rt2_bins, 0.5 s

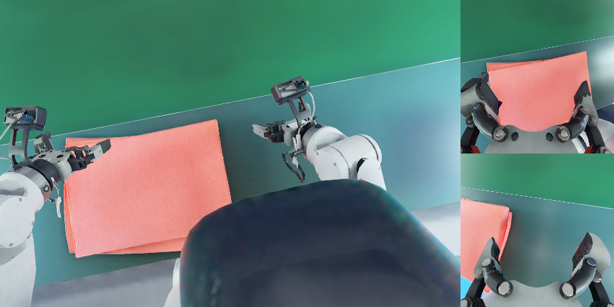R 375 -119 141, 60 33 -73, 23 -94 -24, 121. L 380 306 235, 58 -33 -75, -21 -94 25, 121. Camera 188 27 958, 15 -3 -99, -19 -98 0

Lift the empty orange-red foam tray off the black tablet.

0 99 174 129 149 151 139 0 100 152 103 110 155 118 0
